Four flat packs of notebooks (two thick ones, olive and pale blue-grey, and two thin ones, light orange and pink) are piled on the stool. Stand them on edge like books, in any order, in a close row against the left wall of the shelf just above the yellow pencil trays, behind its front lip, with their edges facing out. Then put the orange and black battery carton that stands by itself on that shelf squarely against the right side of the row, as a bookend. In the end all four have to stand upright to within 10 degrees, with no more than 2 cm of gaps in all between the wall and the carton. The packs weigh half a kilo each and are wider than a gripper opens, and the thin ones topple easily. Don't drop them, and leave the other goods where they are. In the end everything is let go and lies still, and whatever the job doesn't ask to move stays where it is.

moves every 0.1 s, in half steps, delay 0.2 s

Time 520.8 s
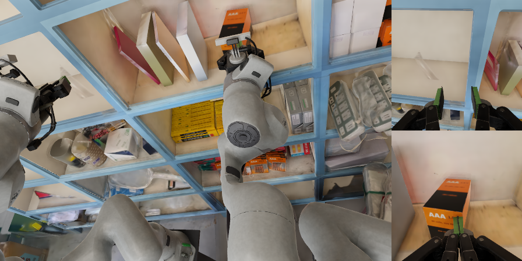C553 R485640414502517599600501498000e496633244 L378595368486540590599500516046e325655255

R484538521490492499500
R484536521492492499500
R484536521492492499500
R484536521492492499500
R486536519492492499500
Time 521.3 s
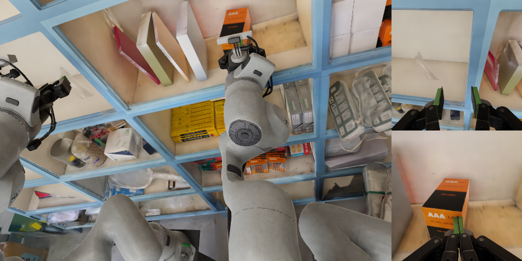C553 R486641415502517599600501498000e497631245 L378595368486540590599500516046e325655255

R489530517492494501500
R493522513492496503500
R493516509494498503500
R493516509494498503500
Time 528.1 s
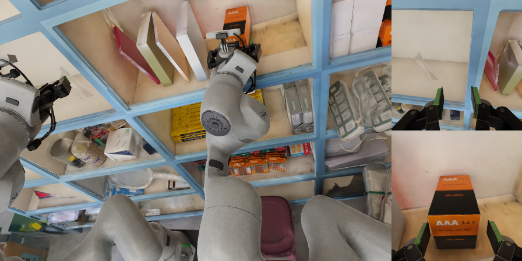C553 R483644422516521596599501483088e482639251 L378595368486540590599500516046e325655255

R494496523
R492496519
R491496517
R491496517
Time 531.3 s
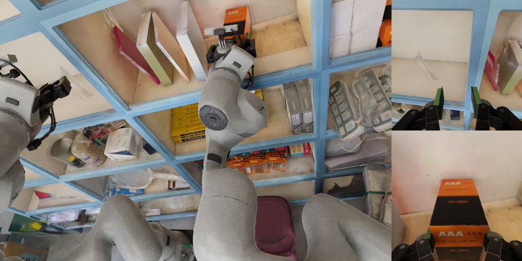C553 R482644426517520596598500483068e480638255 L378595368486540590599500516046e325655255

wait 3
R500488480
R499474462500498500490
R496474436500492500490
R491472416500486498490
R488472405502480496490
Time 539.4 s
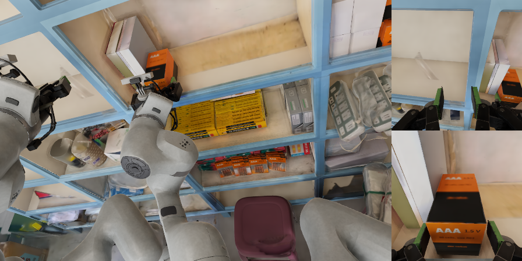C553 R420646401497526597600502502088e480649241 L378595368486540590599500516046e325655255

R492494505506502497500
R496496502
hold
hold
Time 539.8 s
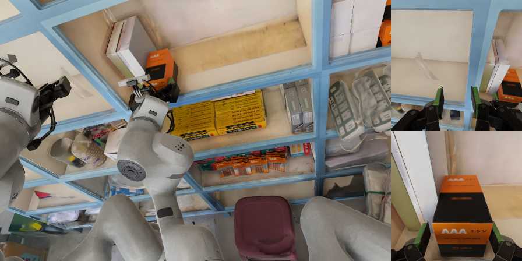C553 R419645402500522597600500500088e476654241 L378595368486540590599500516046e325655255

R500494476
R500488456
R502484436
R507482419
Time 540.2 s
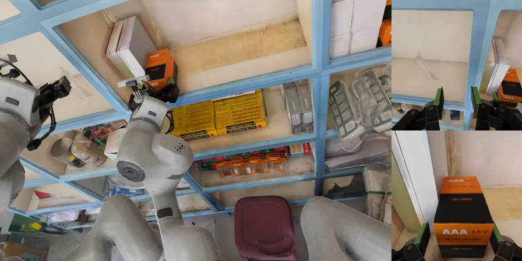C553 R419645401500522598600500500088e476655241 L378595368486540590599500516046e325655255

R518482412
R529486413500502498500
R536492427
R545496440
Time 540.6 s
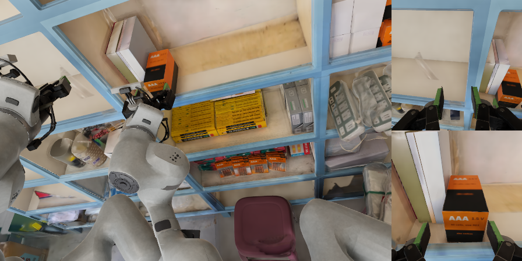C553 R417641390499523597600501501088e481656235 L378595368486540590599500516046e325655255

R548498454
R547500464
R544502470500504498500
R540504474
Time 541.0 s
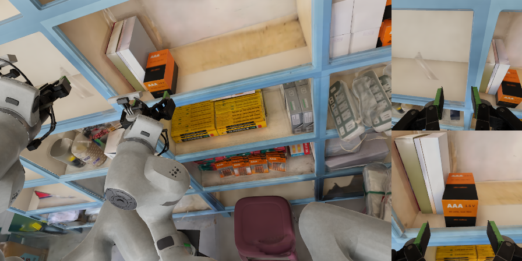C553 R419639383500523597600502500088e485658229 L378595368486540590599500516046e325655255

R538504479
R536504479
R536506479
R534506479500502496500
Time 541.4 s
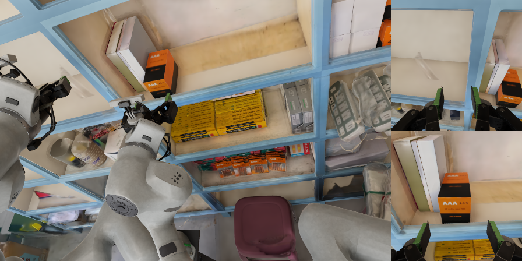C553 R421638380501522597600502499088e487660227 L378595368486540590599500516046e325655255

R533508485
R529510489
R528510494
R528510498
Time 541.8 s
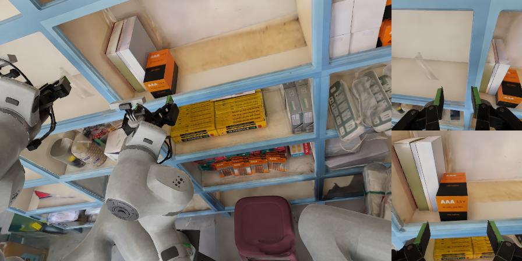C553 R423637377501522598600502499088e489661225 L378595368486540590599500516046e325655255

R526510498
R526510498
R522508496
R514506495
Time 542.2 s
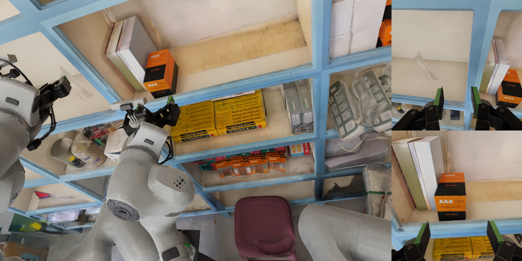C553 R424638377502522598600502498088e489661225 L378595368486540590599500516046e325655255

R508502497
hold
R498498502
R496496504
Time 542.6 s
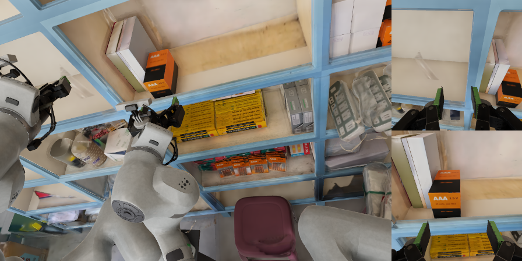C553 R426639376502523597600501498088e491661223 L378595368486540590599500516046e325655255

R496496504
R496496504
R496496504
R496496504
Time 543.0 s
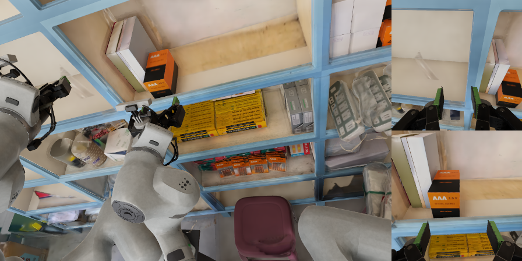C553 R427639376502523597600500498088e491661223 L378595368486540590599500516046e325655255

R496496504
R496496504
R496498504
R496498504
R496500502
hold
R496500500
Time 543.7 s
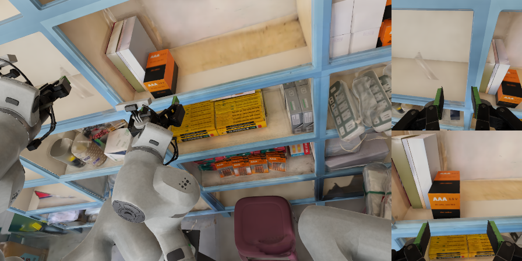C553 R427639377502522597600500498088e491661223 L378595368486540590599500516046e325655255

R496500500
R496500500
R496500500
R496500500
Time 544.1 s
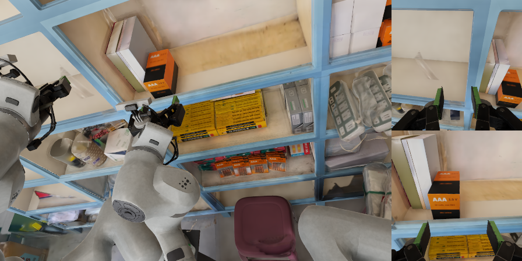C553 R427639377502522597600500498088e491661223 L378595368486540590599500516046e325655255

hold
hold
hold
hold
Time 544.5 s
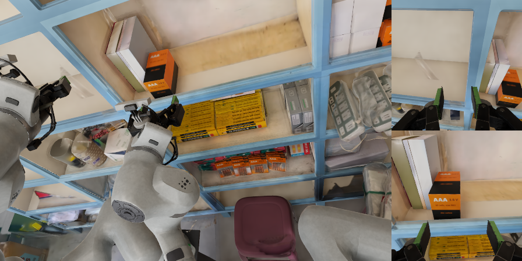C553 R426638377502522598600500498088e491661223 L378595368486540590599500516046e325655255

hold
R498504500
R498504500
hold
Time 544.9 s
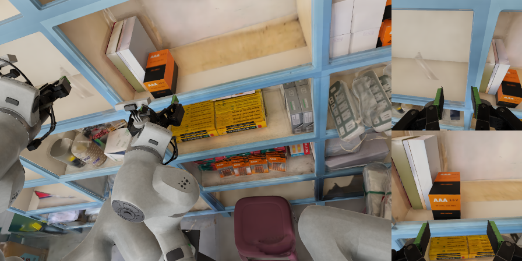C553 R426638377502522598600500498088e491661224 L378595368486540590599500516046e325655255

done
